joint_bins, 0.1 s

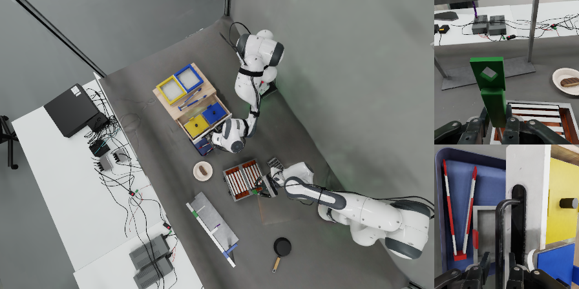R joints 18 7 19 -128 -31 114 50, 415 -322 163, 6 -52 -85, 14 -84 53, 25. L joints -31 -5 -24 -139 79 141 -114, 407 118 247, 79 -3 -62, -5 -100 -2, 20. Camera 563 -58 1479, -8 -15 -99, -86 50 0

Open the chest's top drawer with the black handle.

128 128 128 128 128 128 128 78 128 135 129 136 126 125 131 0
